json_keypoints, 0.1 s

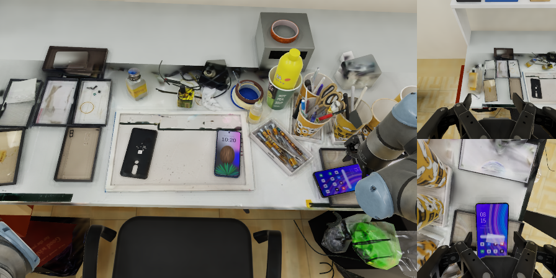R 342 -445 40, 0 0 -100, -98 -20 0, 88. L 373 511 423, 47 1 -88, 1 -100 0, 88. Camera -15 -19 856, 50 -5 -87, -2 -100 4
{"right": {"points": [342.3, -444.9, 159.6, 394.8, -434.5, 39.5, 289.3, -455.8, 39.7]}, "left": {"points": [315.8, 510.6, 528.7, 372.9, 457.4, 422.8, 372.2, 565.0, 423.1]}}

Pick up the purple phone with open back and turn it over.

{"right": {"points": [342.3, -445.1, 139.3, 394.7, -434.6, 19.1, 289.3, -456.0, 19.4]}}
